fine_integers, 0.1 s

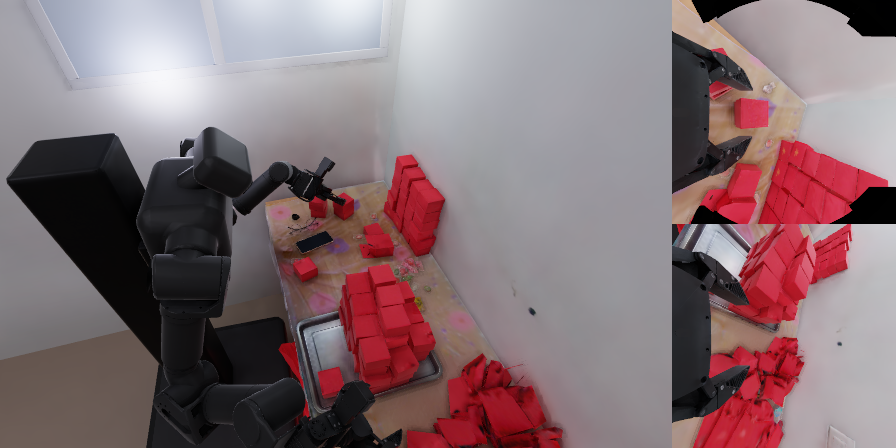R 378 -440 204, 75 31 -58, 39 -92 1, 108. L 427 424 119, 62 37 -69, 52 -86 0, 88. Camera 213 -674 1056, 13 70 -70, 98 -18 0
37817,-43980,20414,-26023,-5333,-13389,10800,42690,42407,11935,-26086,-7265,-11260,8750

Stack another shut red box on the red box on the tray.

37817,-43980,20413,-26024,-5333,-13389,10800,44638,43552,9865,-26093,-7181,-11231,8886
